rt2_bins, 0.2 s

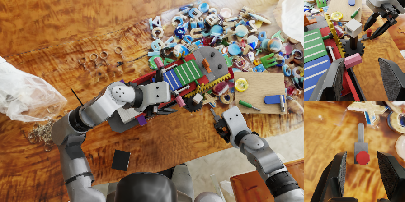R 249 -210 25, 54 33 -77, 52 -85 0, 36. L 276 -56 153, 6 -84 -54, -100 -7 0, 40. Camera 117 -2 846, 23 1 -97, 4 -100 0

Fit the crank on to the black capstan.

0 129 128 125 128 128 128 145 128 128 128 128 128 128 130
